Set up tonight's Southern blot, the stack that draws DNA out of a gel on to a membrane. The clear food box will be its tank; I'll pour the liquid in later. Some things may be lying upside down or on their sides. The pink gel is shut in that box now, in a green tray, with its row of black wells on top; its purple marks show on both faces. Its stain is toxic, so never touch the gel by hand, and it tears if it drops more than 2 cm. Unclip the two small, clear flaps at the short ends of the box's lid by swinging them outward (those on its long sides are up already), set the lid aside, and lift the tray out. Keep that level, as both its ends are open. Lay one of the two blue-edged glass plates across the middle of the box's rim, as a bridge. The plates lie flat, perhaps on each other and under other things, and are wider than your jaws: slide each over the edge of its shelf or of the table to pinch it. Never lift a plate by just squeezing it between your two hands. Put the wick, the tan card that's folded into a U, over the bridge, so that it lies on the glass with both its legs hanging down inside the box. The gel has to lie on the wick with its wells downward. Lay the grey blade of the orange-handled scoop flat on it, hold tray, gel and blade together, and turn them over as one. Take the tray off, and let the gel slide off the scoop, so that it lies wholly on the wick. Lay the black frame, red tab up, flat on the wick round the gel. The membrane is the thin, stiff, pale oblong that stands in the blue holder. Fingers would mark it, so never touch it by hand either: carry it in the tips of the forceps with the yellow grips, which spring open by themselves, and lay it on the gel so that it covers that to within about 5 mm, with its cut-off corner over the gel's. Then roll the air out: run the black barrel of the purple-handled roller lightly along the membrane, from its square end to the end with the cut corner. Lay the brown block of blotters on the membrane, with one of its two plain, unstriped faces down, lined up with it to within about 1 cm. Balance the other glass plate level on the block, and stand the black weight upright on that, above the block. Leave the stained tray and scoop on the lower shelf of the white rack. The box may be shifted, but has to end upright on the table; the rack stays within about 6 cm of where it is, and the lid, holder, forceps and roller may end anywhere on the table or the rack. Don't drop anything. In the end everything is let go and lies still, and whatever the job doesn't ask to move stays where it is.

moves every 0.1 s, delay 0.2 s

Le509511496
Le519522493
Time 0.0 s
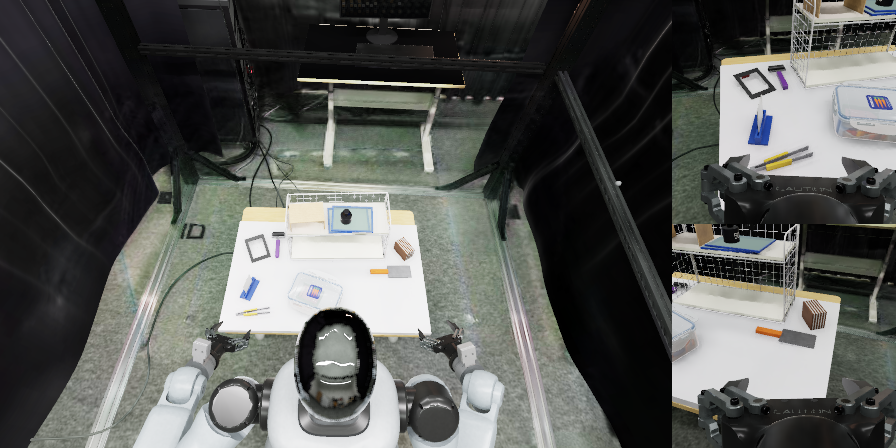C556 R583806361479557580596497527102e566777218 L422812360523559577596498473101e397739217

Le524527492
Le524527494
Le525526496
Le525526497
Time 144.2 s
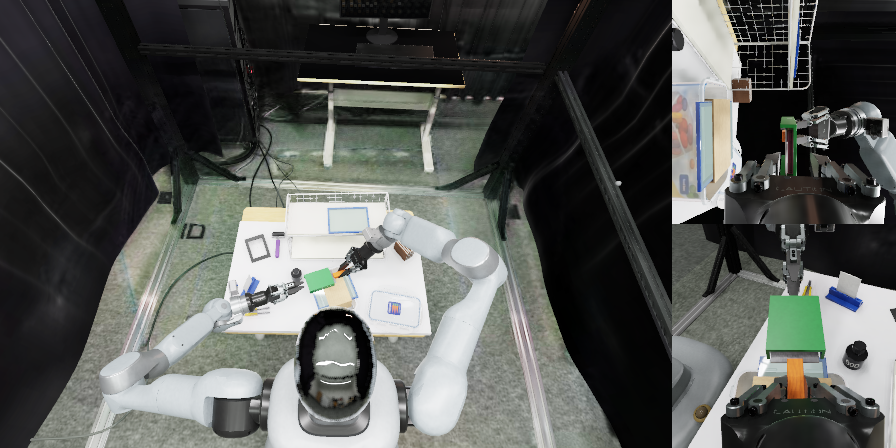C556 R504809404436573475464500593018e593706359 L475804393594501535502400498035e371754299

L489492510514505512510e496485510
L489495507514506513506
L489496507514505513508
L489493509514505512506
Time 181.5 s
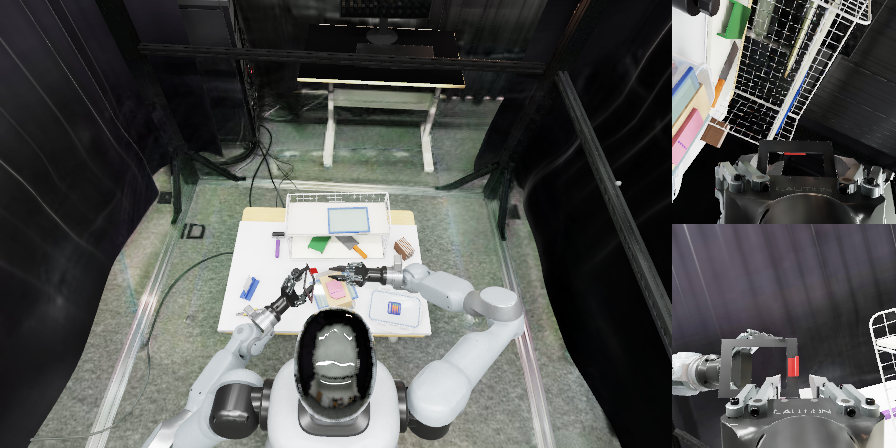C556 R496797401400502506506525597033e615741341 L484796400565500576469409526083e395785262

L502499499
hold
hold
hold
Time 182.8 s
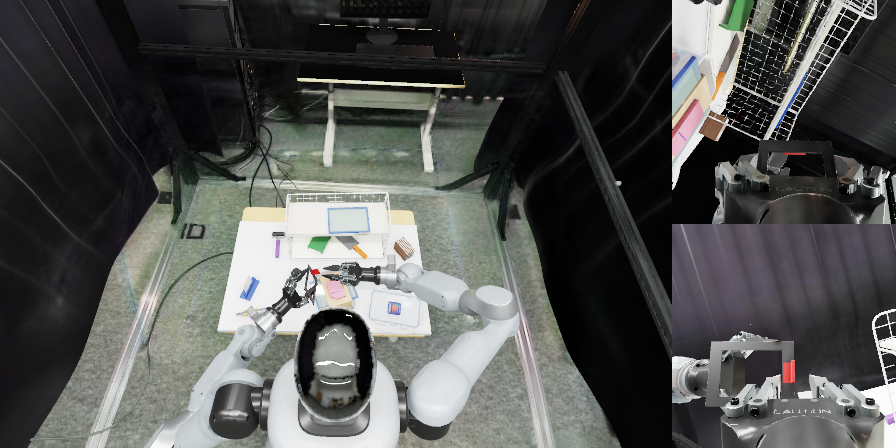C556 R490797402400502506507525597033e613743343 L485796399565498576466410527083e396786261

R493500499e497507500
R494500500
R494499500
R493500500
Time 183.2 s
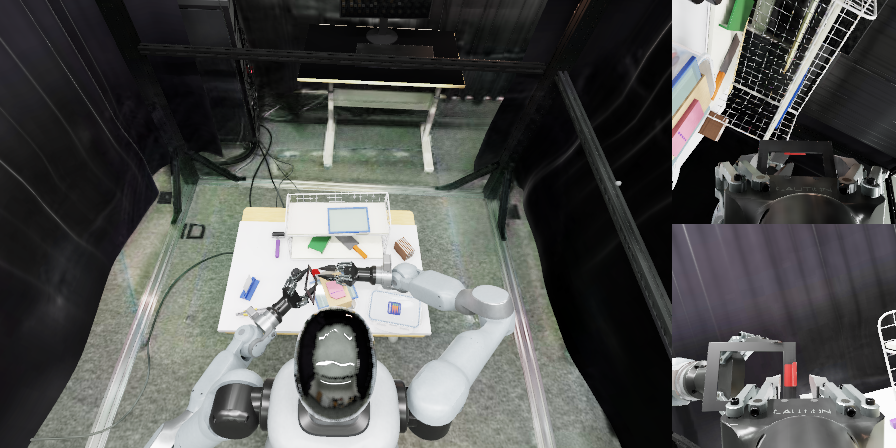C556 R487797402400501506506525597033e611744344 L485796399565498576466410526083e396786261

R492500499
R494500499
R497500500500500500467
R498500500500500500467
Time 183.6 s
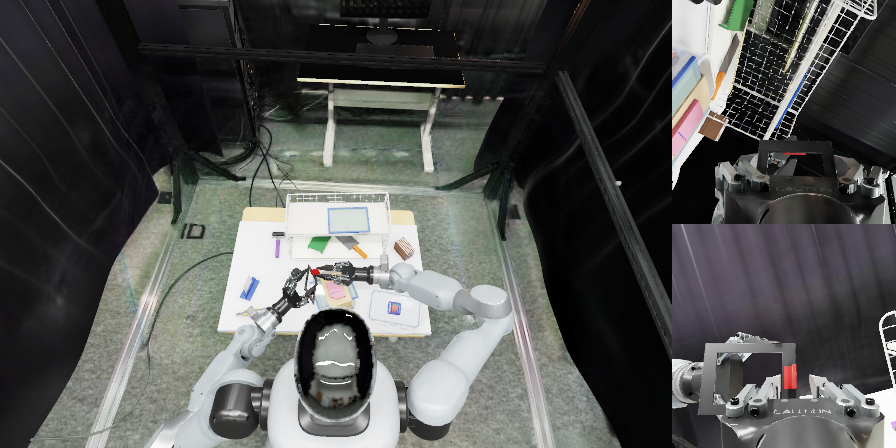C556 R485797402400501506506525597033e610745344 L485796399565498576466410526083e396786261

R498499499500500500478
hold
hold
hold
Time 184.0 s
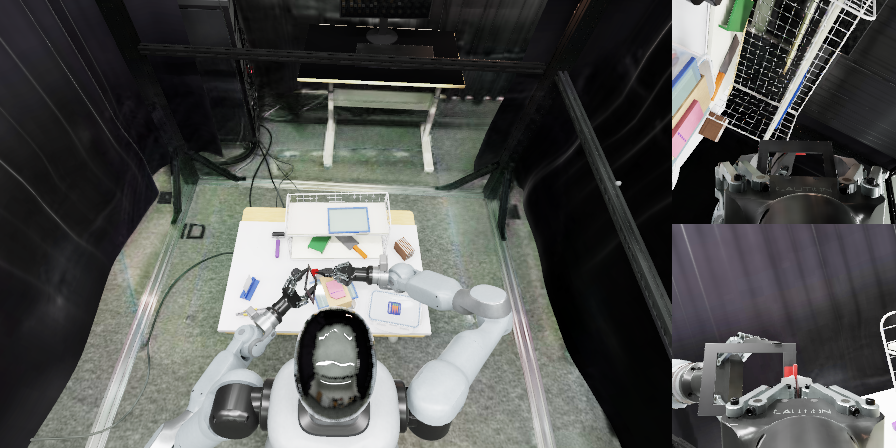C556 R484797402400501506506525597004e610745344 L485796399565498576466410526083e396786261

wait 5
L501500500500500500519
L501500500500500500519
L500500500500500500516
L499500501500500500505
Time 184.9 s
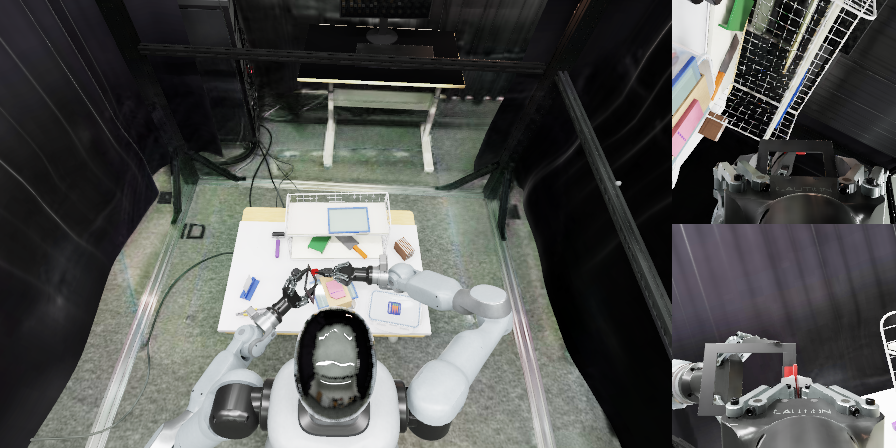C556 R484797402400501506506525597004e610745344 L485796399565498576466410526091e396786261

hold
hold
L499501500
L494502494
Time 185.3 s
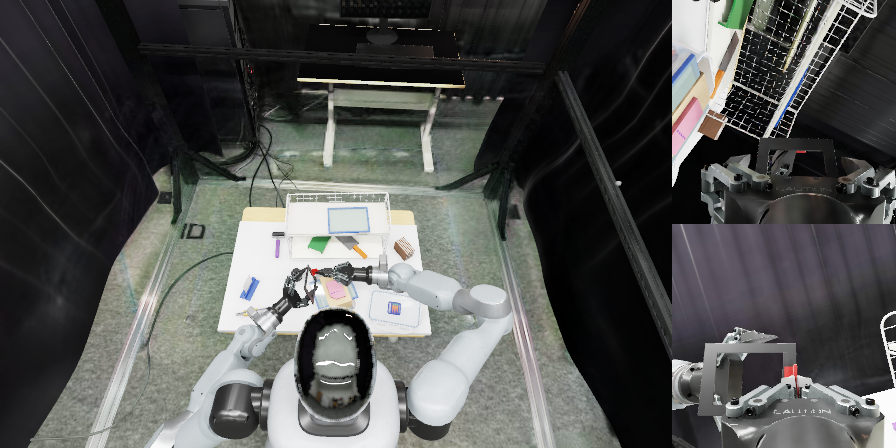C556 R484797402400501506506525597004e610745344 L486796399566498576466410526101e396786261

L490502489
L490500488
L492498491
L494498492
L496498493
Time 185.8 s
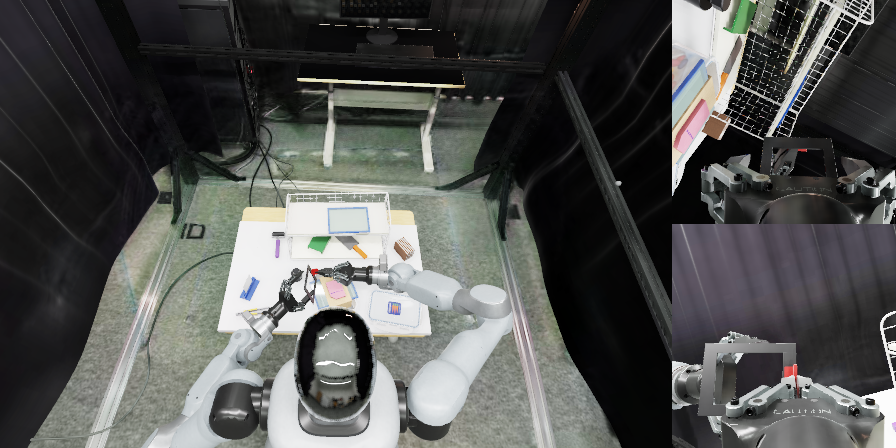C556 R484797402400501506506525597004e610745344 L482797395565498576466410527101e394783258

L496498494
L496498495
L496499495
L497498495
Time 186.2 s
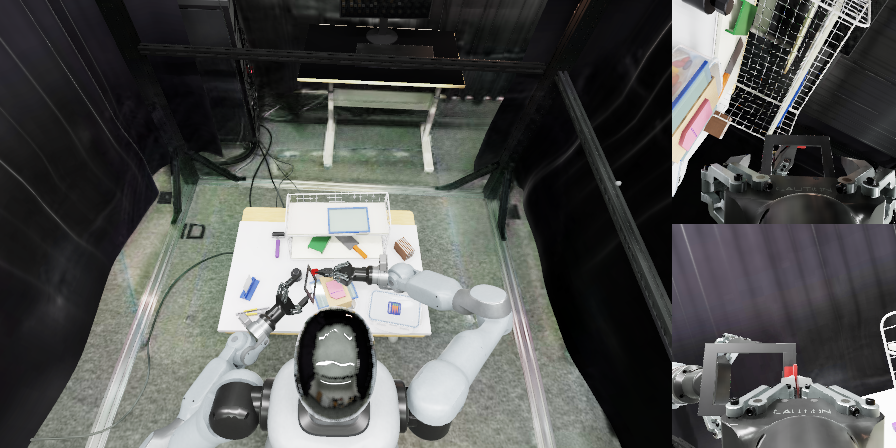C556 R484797402400501506506525597004e610745344 L480797393565498576466410527101e392780256

L498498497
L499498498
hold
hold
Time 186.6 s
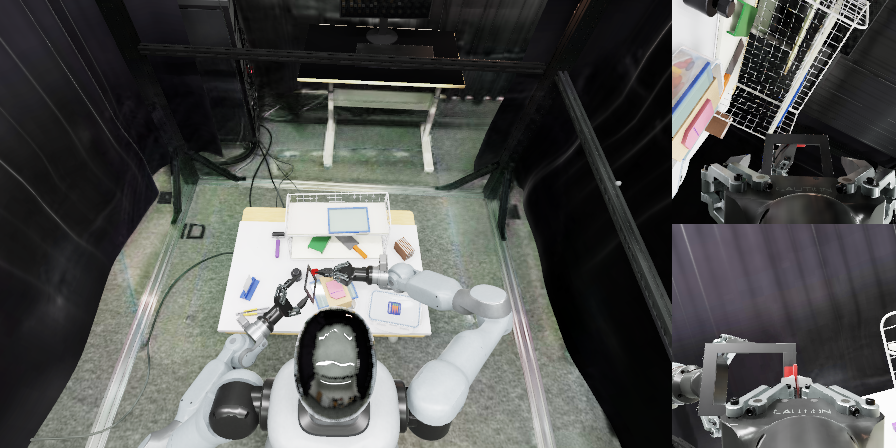C556 R484797402400501506506525597004e610745344 L479797392565498576466410527101e391779255

hold
hold
hold
hold
hold
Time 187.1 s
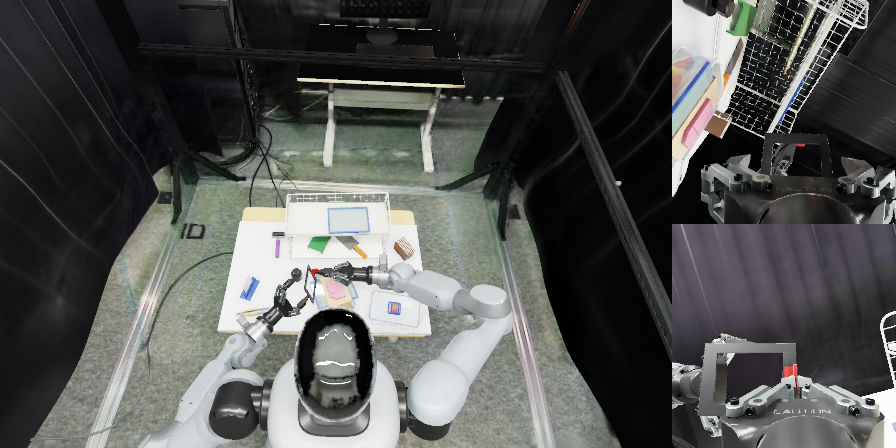C556 R484797402400501506506525597004e610744345 L479797391565498576466410527101e391778255

R503506503502497493498 L496502500505503506500
R505512505505493486498 L492505501510507511500
R507510510507493483498 L486509503511508514500
R507511509507493483498 L486510503511508514500
R507512509507493483498 L486509503511508513500e477483523
R506512509507492483498 L486509503511508513500e474479526
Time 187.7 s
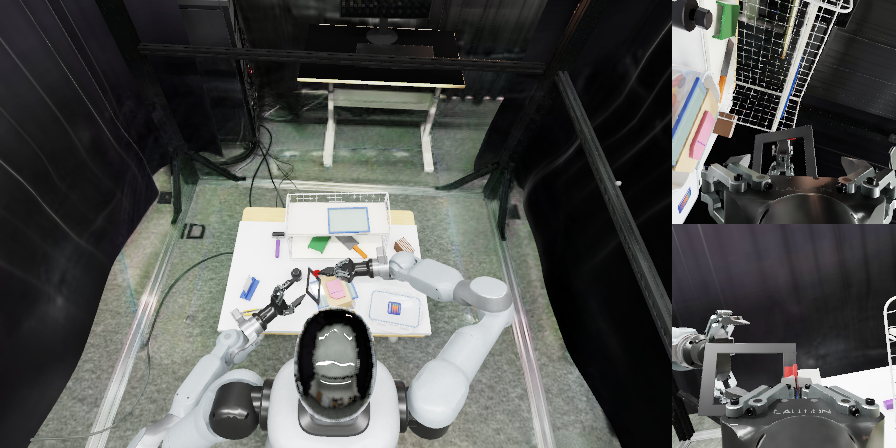C556 R486802403402520498502519598004e608738348 L476798391573497568482403516101e387776259

R506511509507492483498 L488512501510508515500
R507511509507493483498 L489512501510508514500
R507511508507493483498 L488510502511508513500e483482523
R507512508507493483498 L487510502511508513500e481478525
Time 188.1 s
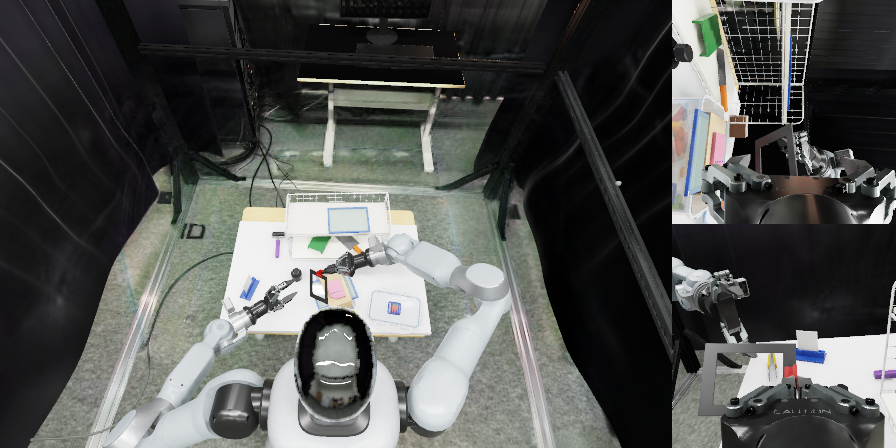C556 R489807406411545490494511599004e604729353 L472800391581501558502400499101e379770268

R506512508507493483498 L487512501511508514500
R507512508507492483498 L488511501511508514500
R507511508507492483498 L488510502510508514500e489483519
R507511509507493483498 L487508502511508513500e488481521
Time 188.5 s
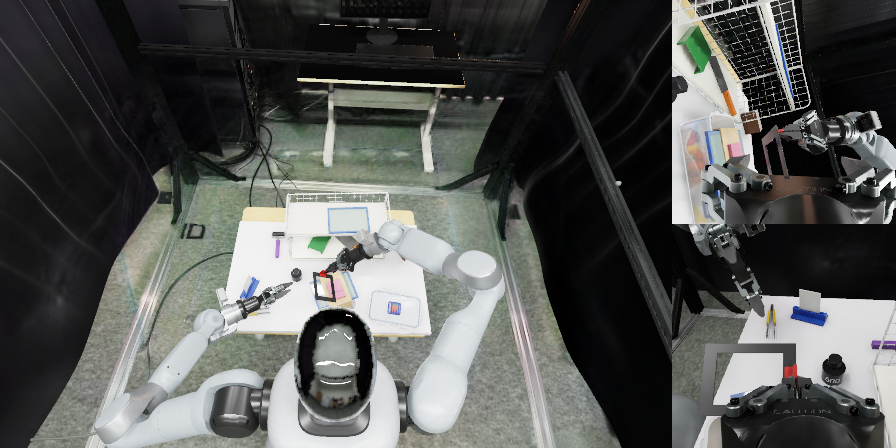C556 R492813409427567486485504599004e597720358 L468803392587506548518404479101e374764276

R507512509507493483498 L487510501511509514500
R507512508507492483498 L488511501510508514500
R508512508507492483498 L487509502511508513500
R508512509506493483498 L487509502511508513500
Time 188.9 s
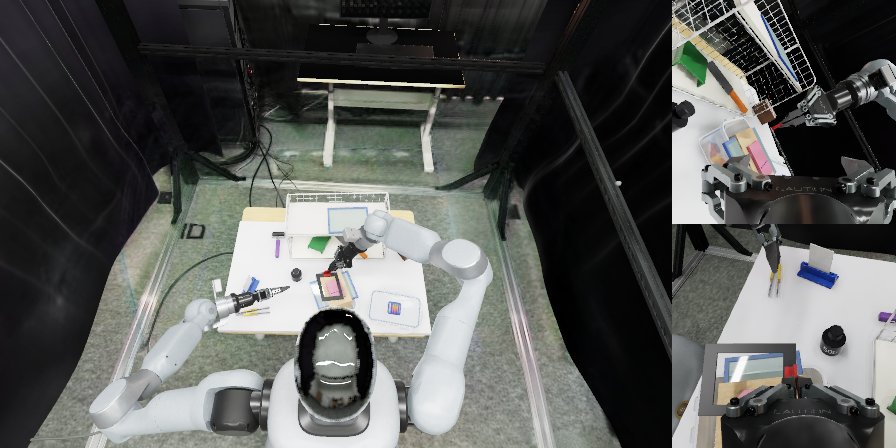C556 R495818412447584486475501597004e587713363 L463806392591516538532414460101e371758283

R506519507504496488498 L487509503511508513500e494487513
R503526505503497494498 L487507502511508513500e494486512
R504521502501499497498 L487509501511508514500
R501509499 L488509501511508514500
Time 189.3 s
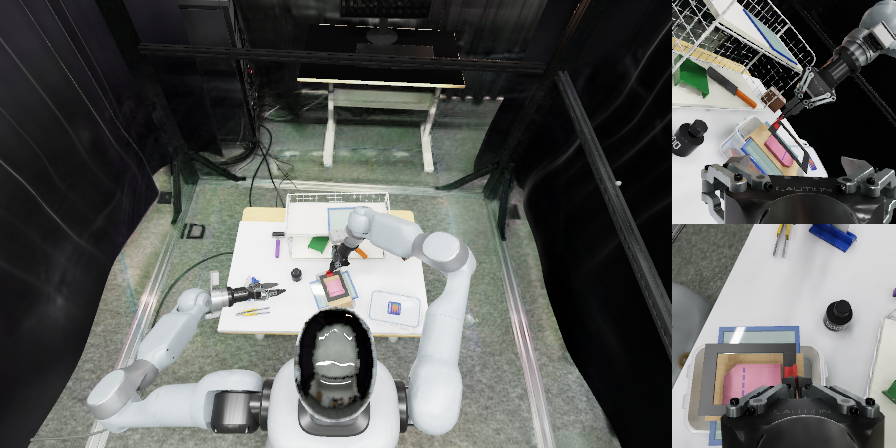C556 R497824415466593488466500594004e576709366 L459808392592526531540429442101e370755288

Re505507500 L488508502512508513500
Re507508499 L488507502512508513500
L488508501511508513500
L488507501511509513500
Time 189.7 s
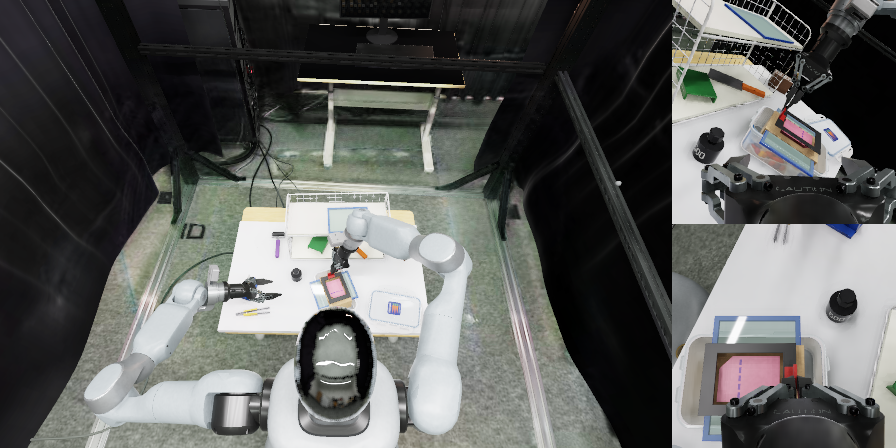C556 R498827415468594488466500594004e575712367 L454812393589539525543449425101e369752291

L489507501511509513500
L488506502511508513500
L490506501510508512500
L493505500509507510500
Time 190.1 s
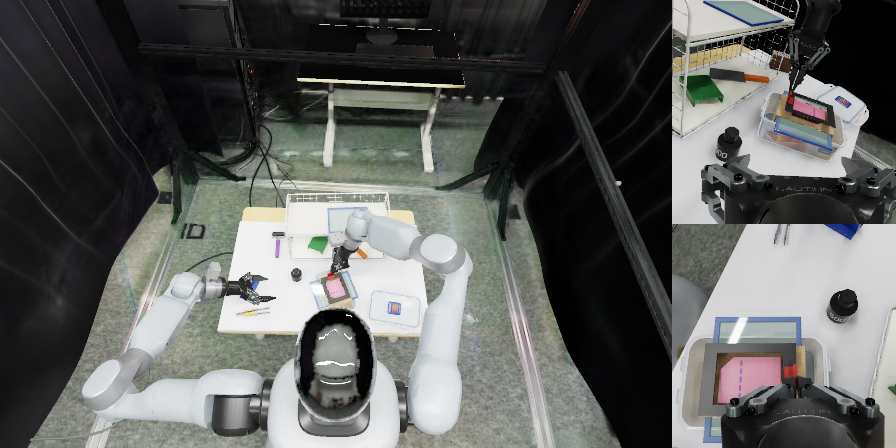C556 R498828414468594488466501594004e576713367 L449815394583551522541471413101e368750292

Re506506499 L495504500507505508500
Re506507499 L497502500504503505500
L497502500504503504500
L496504500505504505500
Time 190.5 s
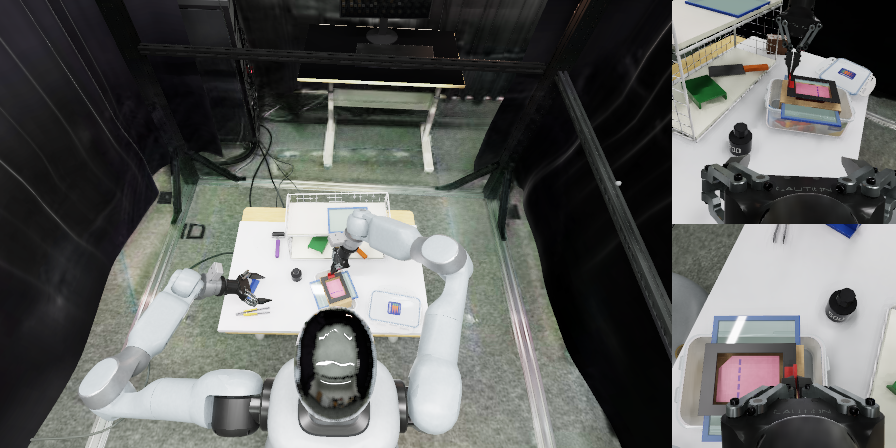C556 R498828415468594488466500594004e577714367 L446816394578558522535487407101e367748293

L495504501505504506500
L495503501506504507500
L497502501504503505500
hold
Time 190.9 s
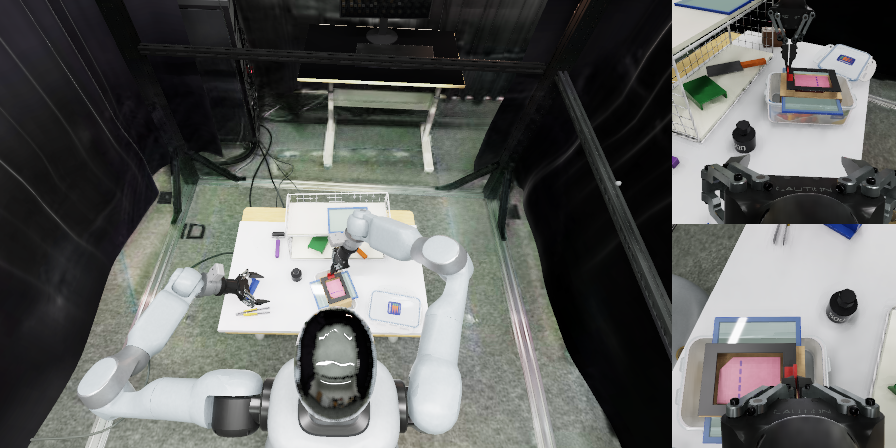C556 R498828415468594488466500594004e577715367 L444818394575562522531496405101e367747293

hold
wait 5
R501503499
R501506499
R501507499
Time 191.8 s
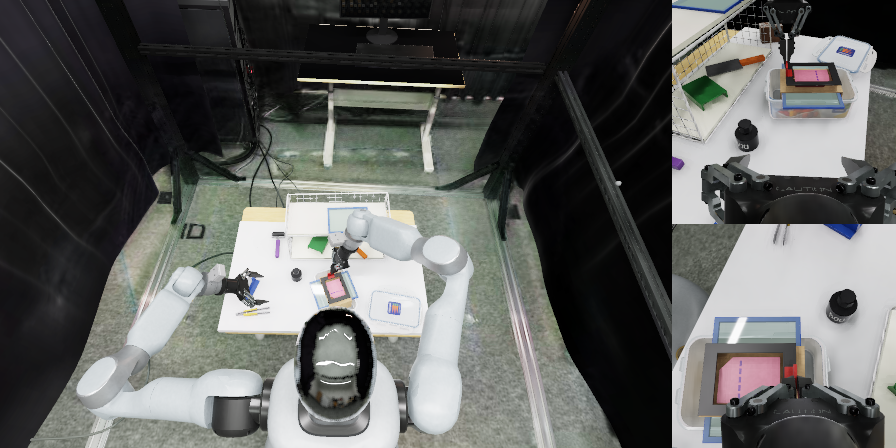C556 R498828415468594488466500594004e577715367 L444818394574564522529499404101e367746293

R501506500
R501506501
R500506501
R500506501
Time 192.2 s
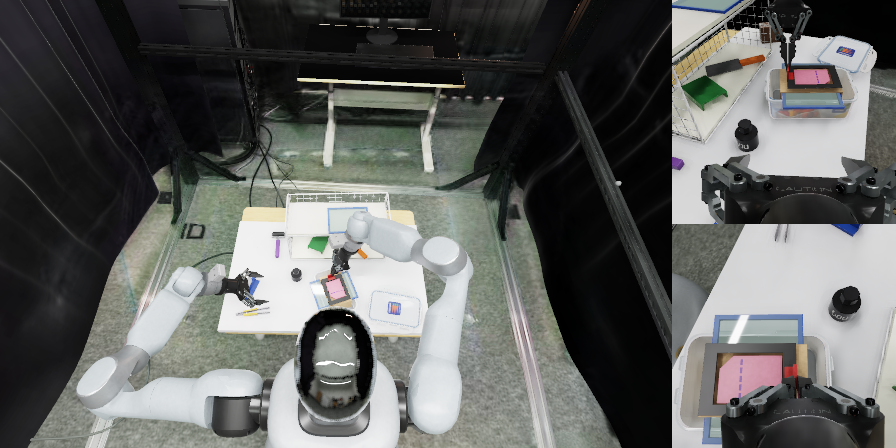C556 R499830414468594488466501594004e577716367 L444818394574564522529499404101e367746293

R499504500
R499502500e502505500
R499501500501500499514e502504500
R499500500500500500512
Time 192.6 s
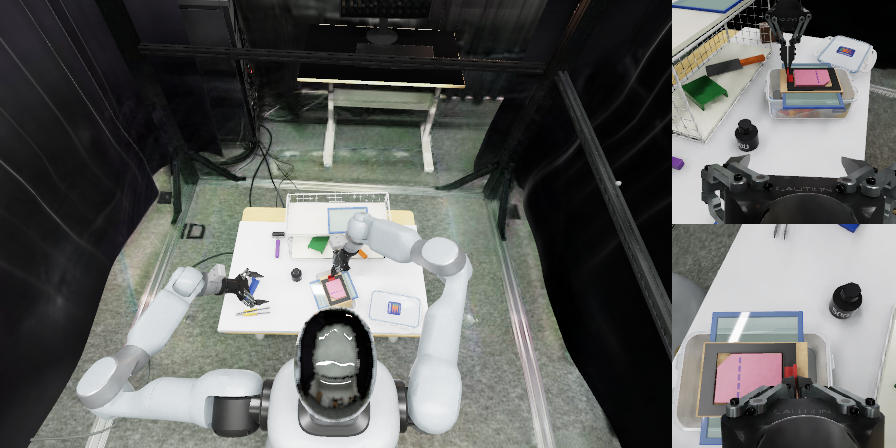C556 R499832414468594488466501594004e577717367 L444818394574564522529499404101e367746293

R499500499500500500510
hold
hold
hold
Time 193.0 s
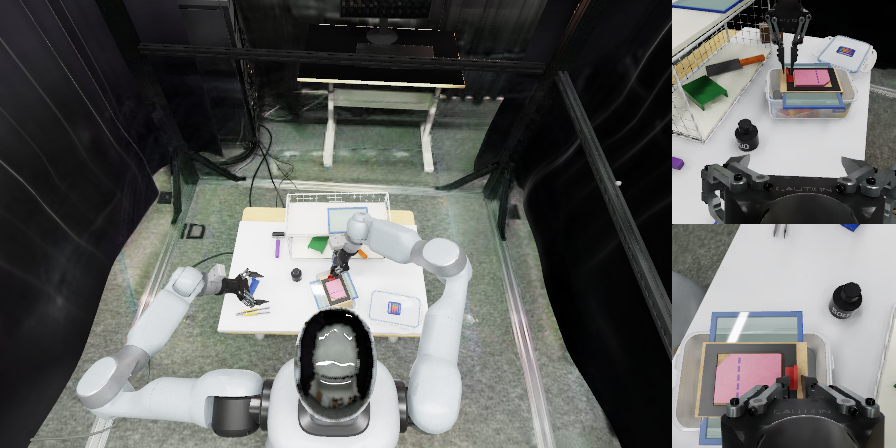C556 R499832414468594488466501594015e578718367 L444818394574564522529499404101e367746293

hold
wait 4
R504487503 L488508495500502499483
R509475504 L477516489501504498483
R509473505 L473519489500503499487
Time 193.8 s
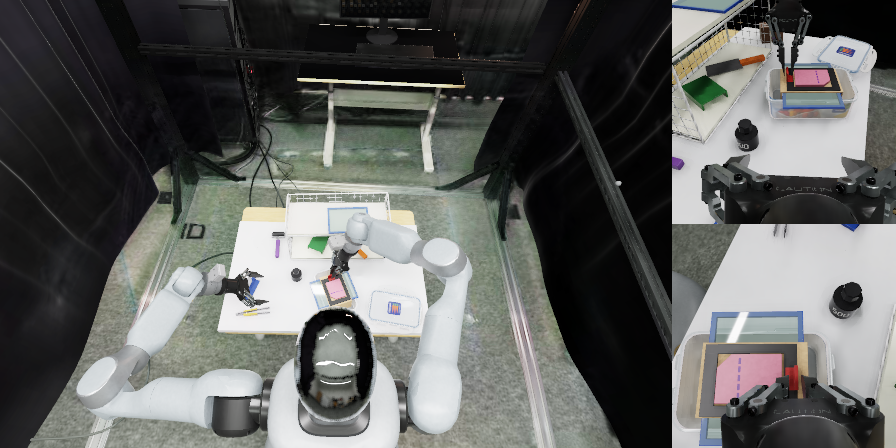C556 R499831414469594488466501594015e578718366 L443818394574564522528500404099e367746293

R513482500501505503500 L473519489500503499479
R518489496501510505500 L472519490500504498482
R520493495500509504500 L475520490499503498487
R517494492500509505500 L477522492500502499484
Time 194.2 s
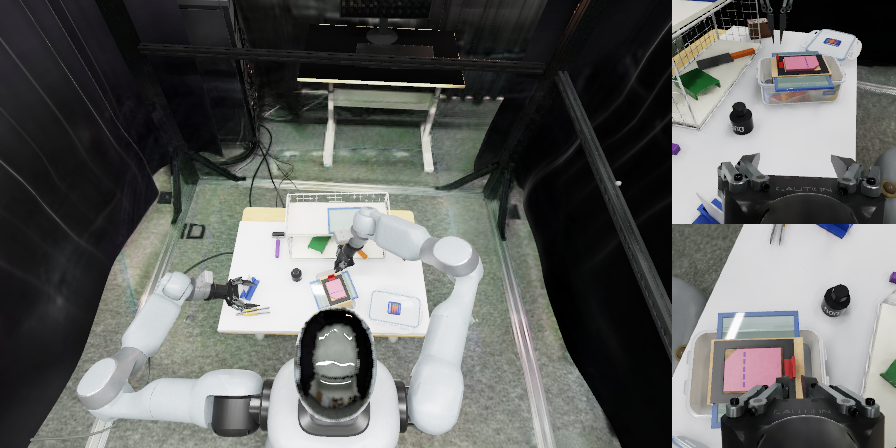C556 R504823416466594491471498596015e585713364 L433825390577561517522500402075e367747292

R519494493500513506500 L478526492501503499487
R520497493500511505500 L482525492500502499490
R517496492500510505500 L484526494499501499488
R519495492500512506500 L484529495500502499490
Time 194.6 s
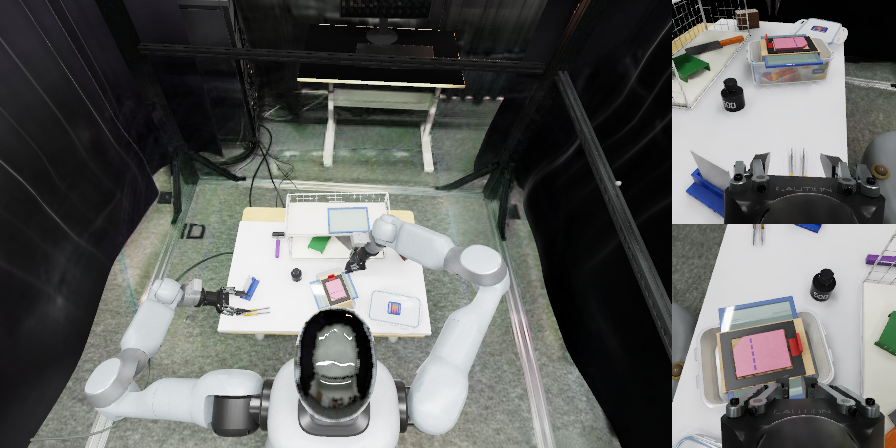C556 R513821414459591499488496599015e600713356 L425834386579559513517500401057e369752294

R519497493500511505500 L488529495500502499493
R520497491500513506500 L492515498
R525496490501516507500 L496503501
R532497489501518507500 L499499502
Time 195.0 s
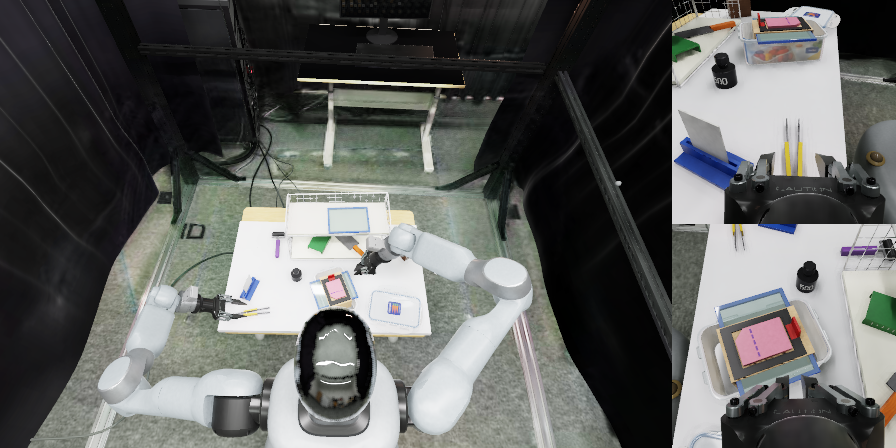C556 R520819412454588506503494600015e610713348 L420844384580558511514499401046e372758297

R528496487500517508500 L499499501
R528495487500517509500
R529496489500517508500 Le497493502
R526496490500515507500 Le497492503
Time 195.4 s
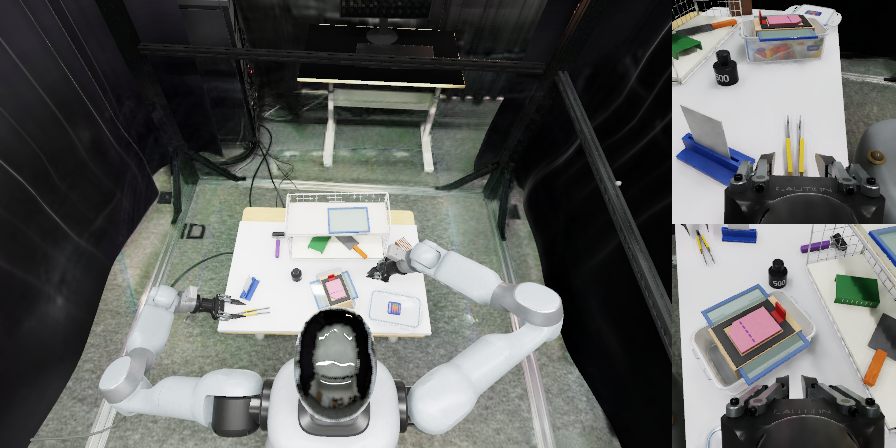C556 R533817409448582523532494595015e626717330 L419844384580559511514499401046e372758297

R521496491501513506500
R517497493501511505500
R508499494500506503500
R506499496500504503500
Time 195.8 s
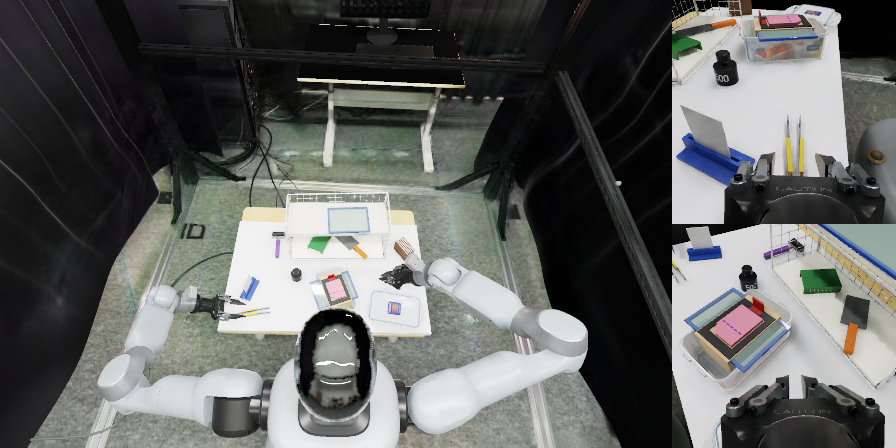C556 R544815406447577536552496585015e634719314 L419844384580559511514499401046e372757298

R508499497500505503500
R510500497500506502500
R506500496500504502500 Le497493502
R505500496499503502500 Le497493502
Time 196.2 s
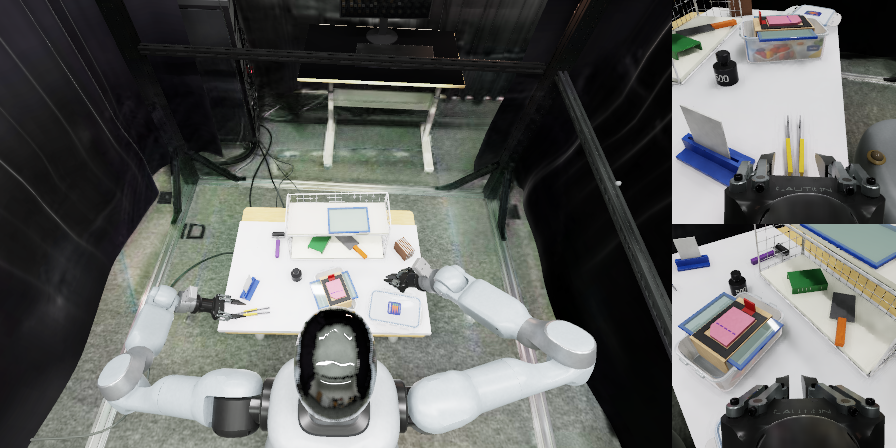C556 R548814404447575541559497581015e636719308 L419844384580558511514499401046e371757298

R506500497499503502500
R506500498500504502500
R506500498500504502500
R504501497
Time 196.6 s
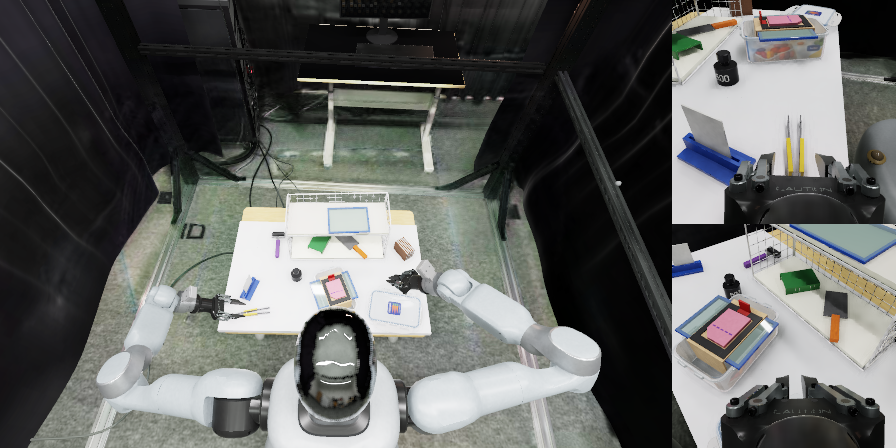C556 R550814404447573543562499579015e637720305 L419844384580559511514499401046e371755298

R502501498
R500501498
R499501498
R500502498
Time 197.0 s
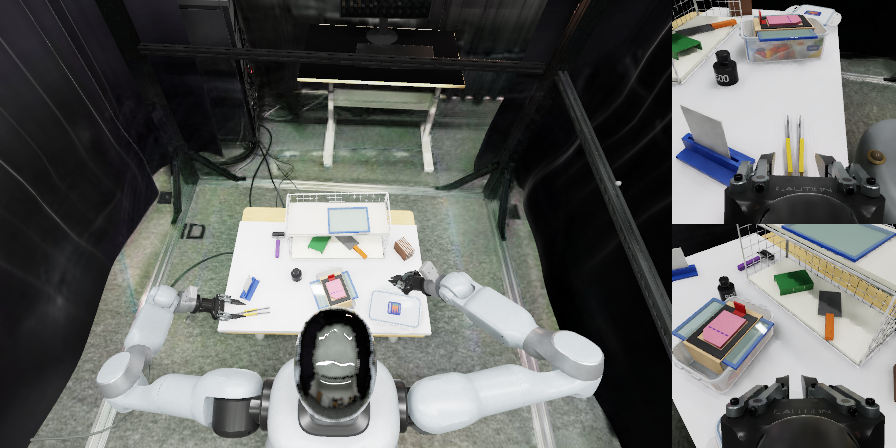C556 R552813403448572545565500576015e638720302 L419844384580558511514499401046e371755299

R500502499
hold
hold
hold
